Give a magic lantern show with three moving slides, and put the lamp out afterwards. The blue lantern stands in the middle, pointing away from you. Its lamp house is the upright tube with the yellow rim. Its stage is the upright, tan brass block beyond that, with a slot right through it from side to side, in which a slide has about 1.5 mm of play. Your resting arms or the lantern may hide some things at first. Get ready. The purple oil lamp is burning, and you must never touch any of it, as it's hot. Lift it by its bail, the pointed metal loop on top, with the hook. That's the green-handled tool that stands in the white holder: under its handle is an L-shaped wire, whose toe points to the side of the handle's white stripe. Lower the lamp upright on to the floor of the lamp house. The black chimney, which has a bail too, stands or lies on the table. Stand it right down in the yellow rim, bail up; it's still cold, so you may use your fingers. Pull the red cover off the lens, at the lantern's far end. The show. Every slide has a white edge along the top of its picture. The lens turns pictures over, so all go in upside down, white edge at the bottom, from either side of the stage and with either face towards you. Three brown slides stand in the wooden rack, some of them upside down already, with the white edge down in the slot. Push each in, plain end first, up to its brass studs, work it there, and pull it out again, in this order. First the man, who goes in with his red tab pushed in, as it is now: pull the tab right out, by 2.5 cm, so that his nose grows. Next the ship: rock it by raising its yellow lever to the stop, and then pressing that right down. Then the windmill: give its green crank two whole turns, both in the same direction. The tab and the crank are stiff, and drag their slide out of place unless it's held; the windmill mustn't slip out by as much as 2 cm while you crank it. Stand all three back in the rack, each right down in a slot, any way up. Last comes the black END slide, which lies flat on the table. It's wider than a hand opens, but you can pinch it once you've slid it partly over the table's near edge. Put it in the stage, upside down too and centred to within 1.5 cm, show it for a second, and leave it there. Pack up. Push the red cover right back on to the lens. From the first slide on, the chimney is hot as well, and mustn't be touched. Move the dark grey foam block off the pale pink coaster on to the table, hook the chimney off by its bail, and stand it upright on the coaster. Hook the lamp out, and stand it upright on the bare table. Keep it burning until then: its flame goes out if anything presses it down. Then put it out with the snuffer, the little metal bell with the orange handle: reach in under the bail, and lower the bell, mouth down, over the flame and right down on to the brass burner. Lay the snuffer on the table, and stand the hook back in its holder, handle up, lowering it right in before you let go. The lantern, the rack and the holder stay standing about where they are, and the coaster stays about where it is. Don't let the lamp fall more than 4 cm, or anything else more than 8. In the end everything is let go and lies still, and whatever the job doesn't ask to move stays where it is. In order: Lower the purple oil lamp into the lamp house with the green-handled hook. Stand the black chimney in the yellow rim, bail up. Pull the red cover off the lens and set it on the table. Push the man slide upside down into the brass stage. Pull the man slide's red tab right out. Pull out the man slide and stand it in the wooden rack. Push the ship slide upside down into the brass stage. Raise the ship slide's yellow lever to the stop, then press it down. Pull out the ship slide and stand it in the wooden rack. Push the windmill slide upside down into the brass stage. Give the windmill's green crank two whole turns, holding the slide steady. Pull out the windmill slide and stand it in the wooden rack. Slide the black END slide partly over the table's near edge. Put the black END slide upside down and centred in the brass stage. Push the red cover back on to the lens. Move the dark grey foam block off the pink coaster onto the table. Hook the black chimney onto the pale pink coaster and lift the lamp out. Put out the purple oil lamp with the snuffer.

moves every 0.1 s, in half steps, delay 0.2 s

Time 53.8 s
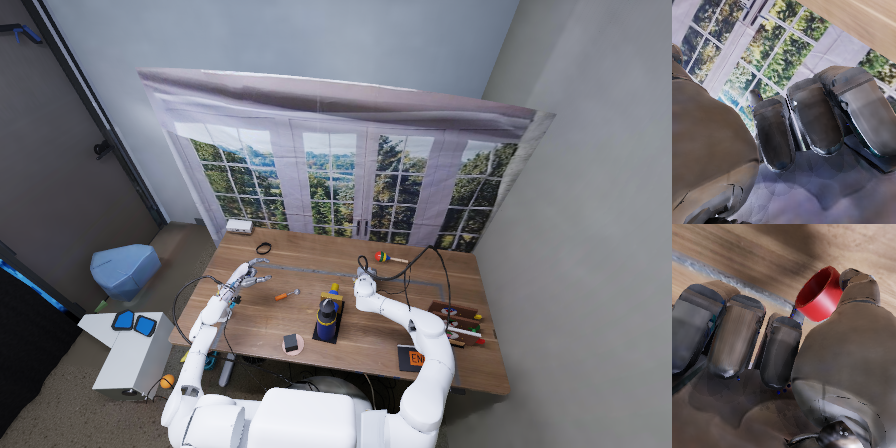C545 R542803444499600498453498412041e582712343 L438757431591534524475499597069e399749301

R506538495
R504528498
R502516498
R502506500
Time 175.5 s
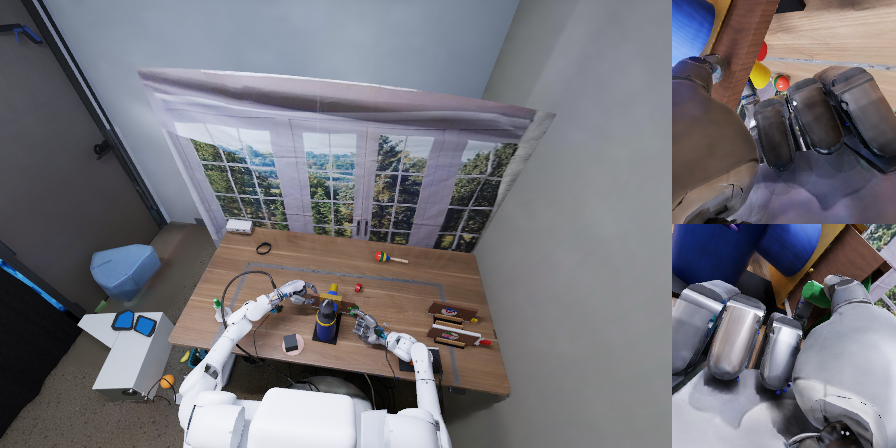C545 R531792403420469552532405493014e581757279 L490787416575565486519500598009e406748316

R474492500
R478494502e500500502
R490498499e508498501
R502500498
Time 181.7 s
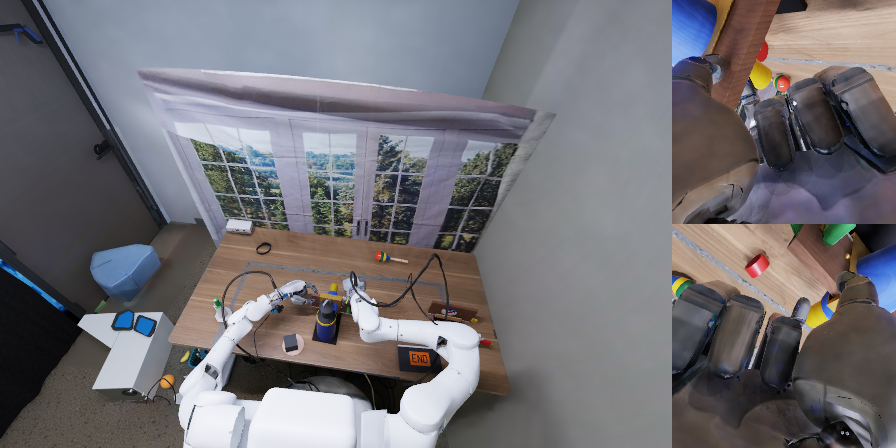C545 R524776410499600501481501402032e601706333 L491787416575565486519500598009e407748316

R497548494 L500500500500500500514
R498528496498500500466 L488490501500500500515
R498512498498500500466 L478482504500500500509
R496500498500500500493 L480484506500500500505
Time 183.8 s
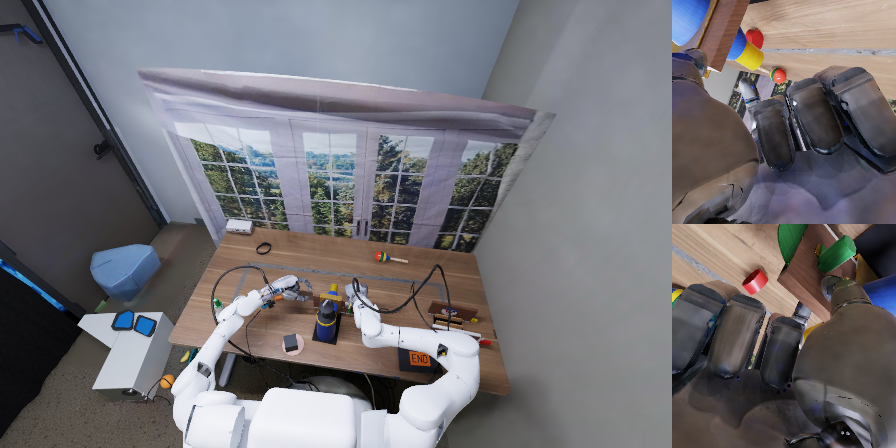C545 R528784409500600501481501402010e604711327 L482780418575565485519500598034e402745316

R577500487
R577498487
R577498489
R577498491
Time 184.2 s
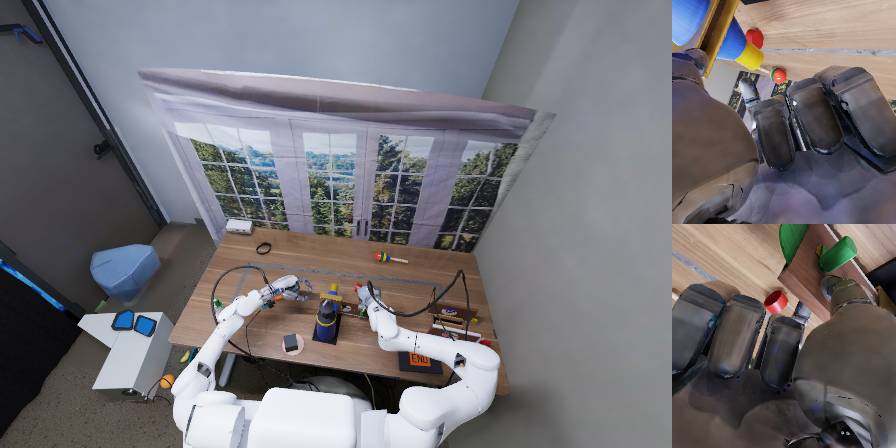C545 R542785405500600500481500402010e613708317 L482780418575565485519500598034e402745316

R577498491
R580496493
R580496495
R588496522505504510493
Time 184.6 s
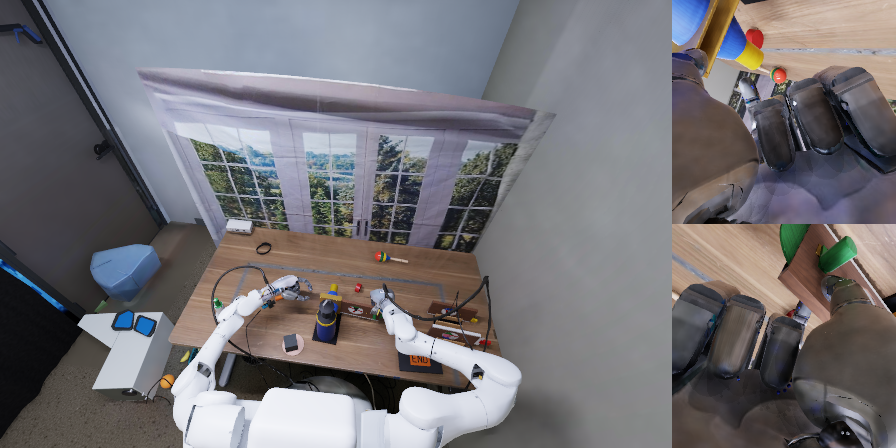C545 R555785402499600500481500402010e619702307 L482780418575565485519500598034e402745316

R595496547510506519493
R611480554512510519493
R614470540510510519493
R587474526507508511493
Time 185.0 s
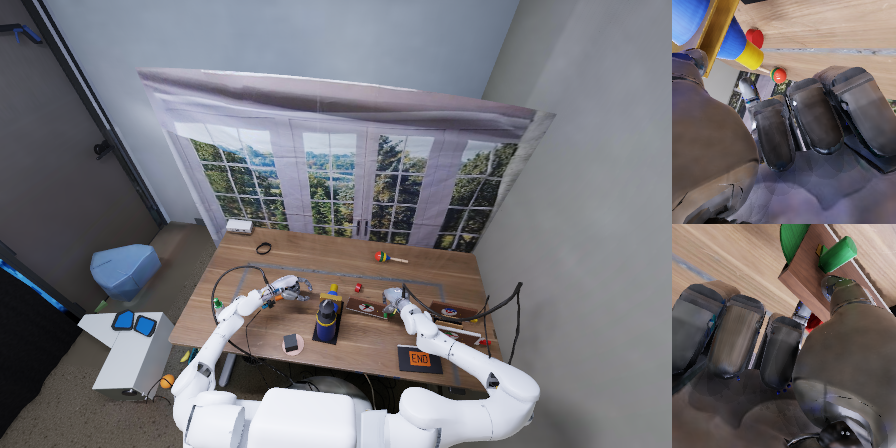C545 R569785406489599503481500402010e623697298 L482780418575565485519500598034e402745316

R591468502506506501493e502530432
R604456476506502501493e499532408
R649452456504502498493e500528388
R691446442503504494493e499518380
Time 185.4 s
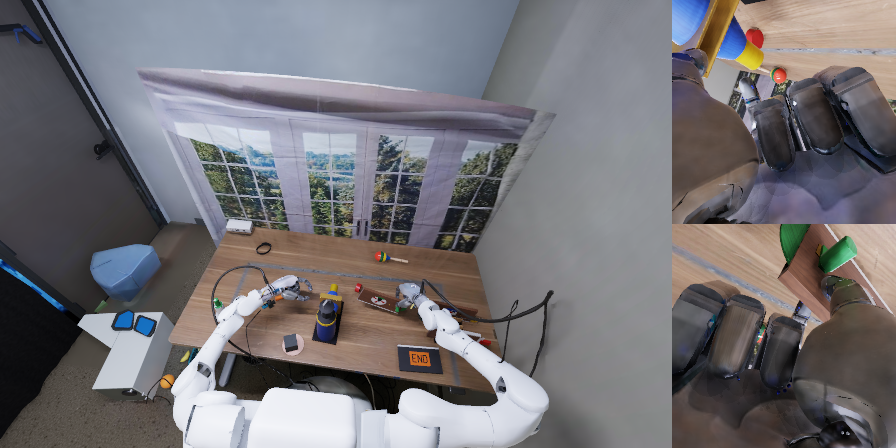C545 R581782410482598505478501403010e624696293 L482780418575565485519500598034e402745316

R729448431501504490493e497526376
R760450422499502484493e495532382
R797458414498504480493e497528398
R831470407496508474493e496518418
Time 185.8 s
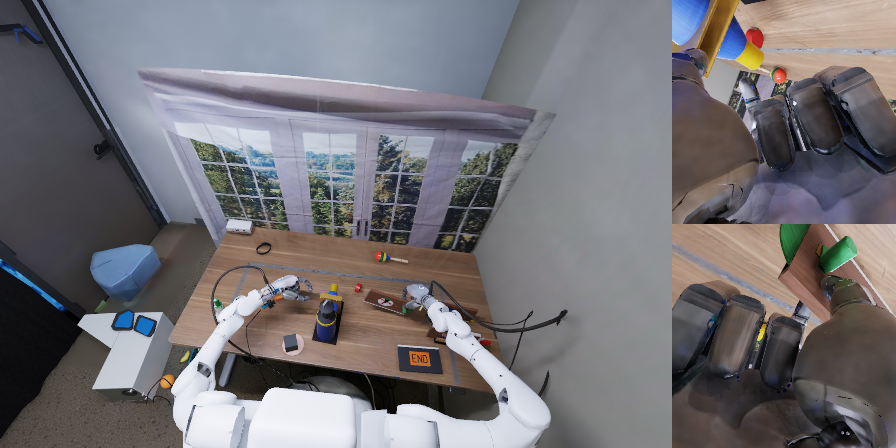C545 R589781408481598506480502402010e624701286 L482780418575565485519500598034e402745316

R835488407493510472493e498512452
R807506415492512475493e499510494
R720514447494512482493
R639512481497504490493
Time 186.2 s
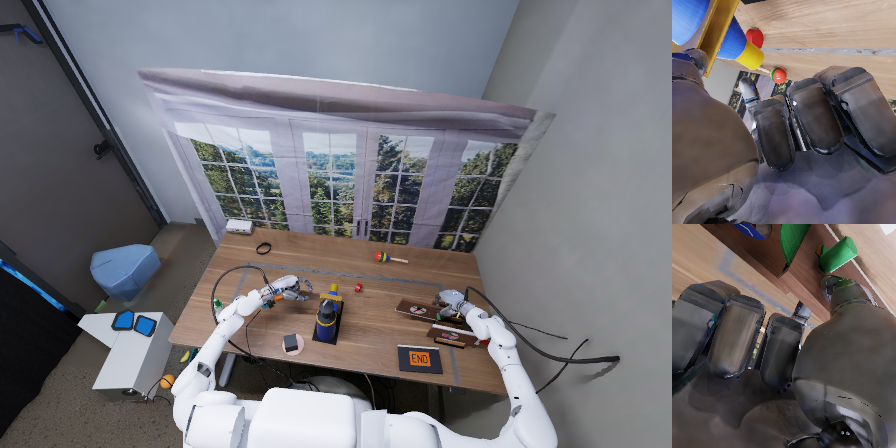C545 R630779397492600503482502402010e623705279 L482780418575565485519500598034e402745316

R588502498499502494493
R561496504502504496493e492522541
R531488509e494514519
R517486508
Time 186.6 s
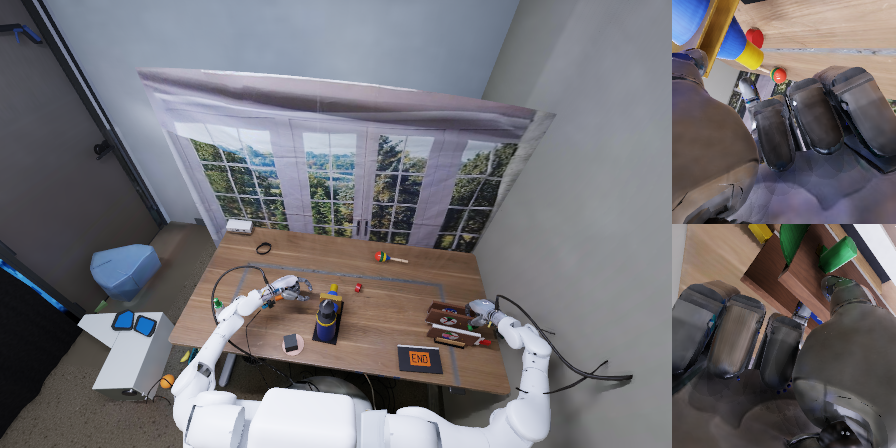C545 R656784391499600499480499402010e622708286 L482780418575565485519500598034e402745316

R513482509
R511488505
R508490503
R506494501
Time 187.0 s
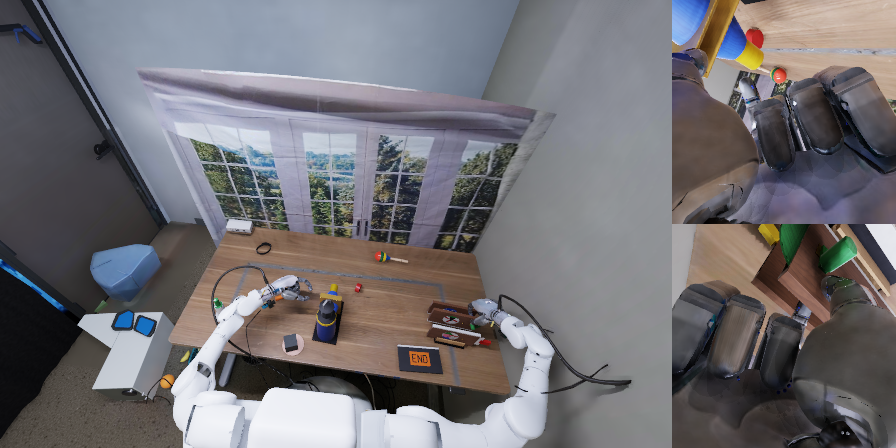C545 R658783391499600500479500402010e621710288 L482780418575565485519500598034e402745316

R506494501
R506494503
R504496502
hold
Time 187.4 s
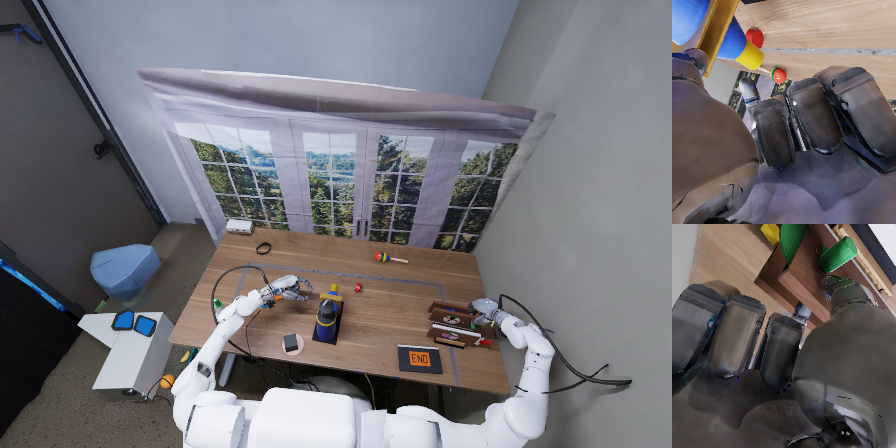C545 R659783392500600500479500402010e621710288 L482780418575565485519500598034e402745316

hold
hold
hold
R502504500
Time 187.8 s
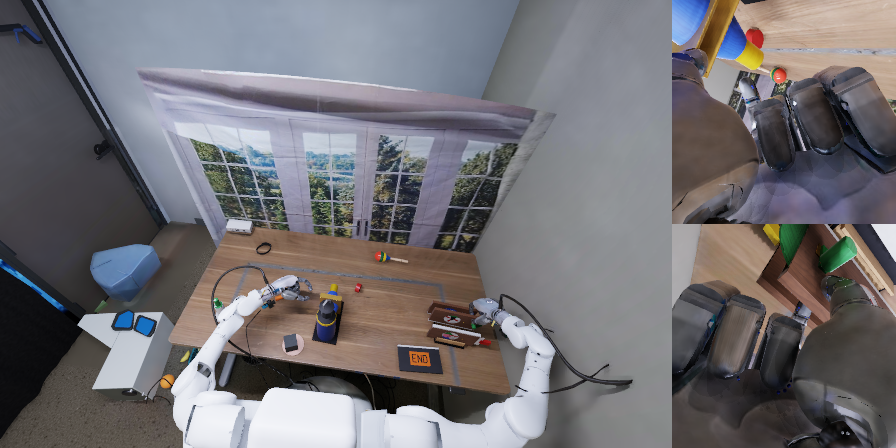C545 R659783392500600500479500402010e621710288 L482780418575565485519500598034e402745316

R504510500502498500493
R502514500
R500518500
R500516500
R500516498
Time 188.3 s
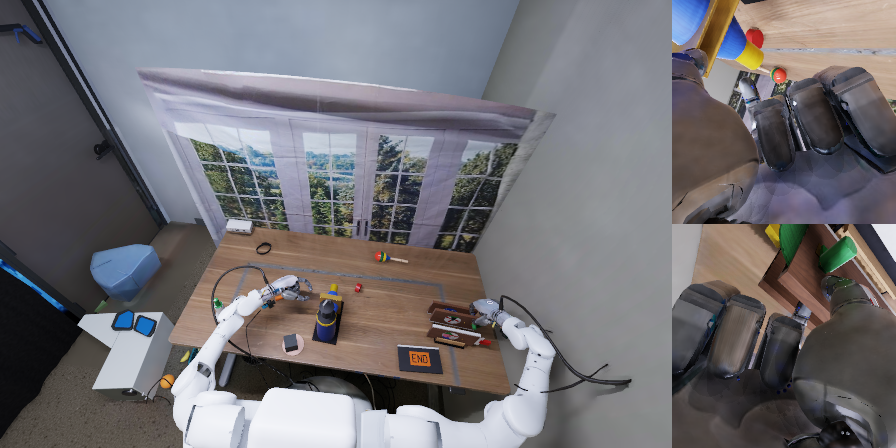C545 R660784392500600501479501402010e621711290 L482780418575565485519500598034e402745316

R498518498e491518515
R496518500e492518517
R496510504
R500510502
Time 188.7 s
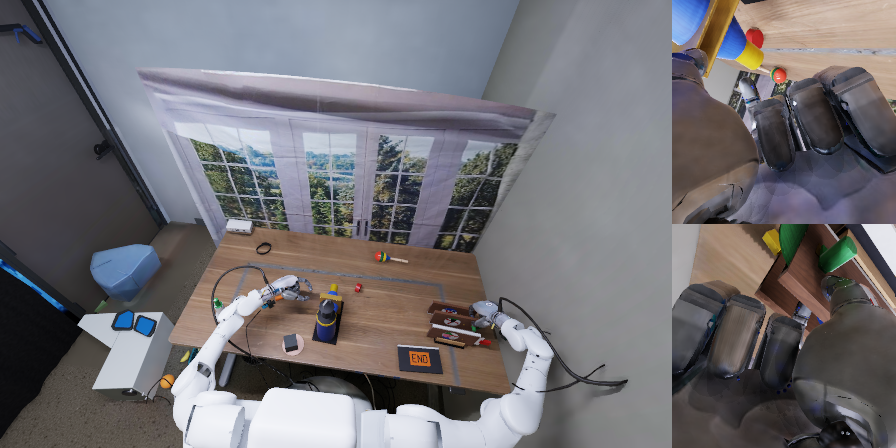C545 R660787391500600501480501402010e620713291 L482780418575565485519500598034e402745316

R498516500
R496518498
R496516500
R496516500
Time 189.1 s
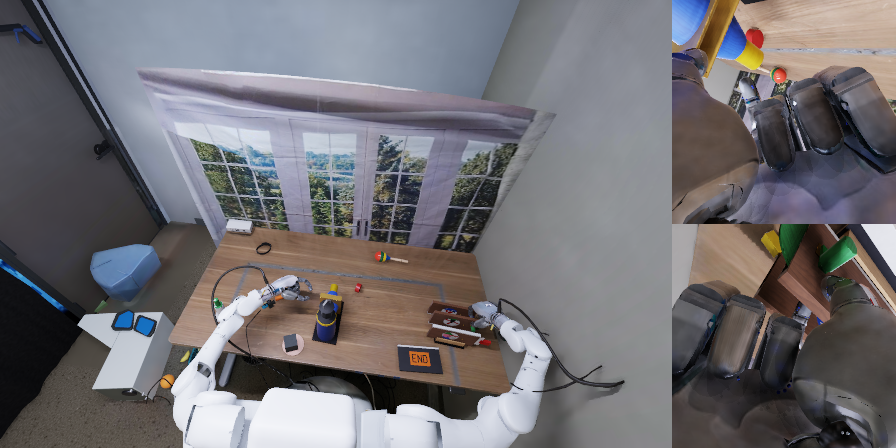C545 R660789391500600502479502402010e619714292 L482780418575565485519500598034e402745316

R494516501
R494516501
R496518500
R496518498e494506519
